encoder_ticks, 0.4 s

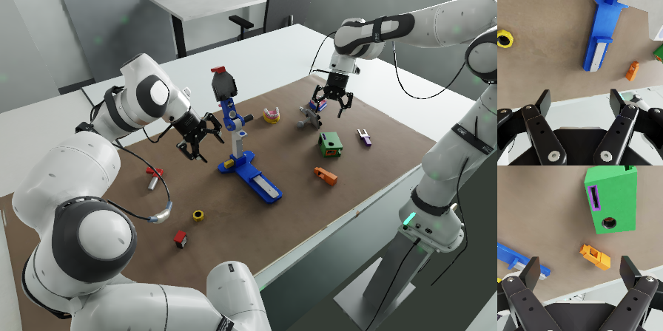R joints -7 -9 5 -128 26 104 35, 437 -312 168, -21 40 -89, -73 -67 -13, 87. L joints 65 49 -104 -112 17 99 -50, 452 192 234, -32 -41 -86, 19 -91 36, 78. Camera -175 522 868, 57 -42 -70, -59 -81 0
1973,1949,2103,591,2340,3235,2446,87,2789,2602,868,774,2239,3173,1481,78

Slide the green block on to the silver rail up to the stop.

1988,1920,2138,502,2222,3326,2403,87,2789,2602,868,774,2239,3173,1481,78
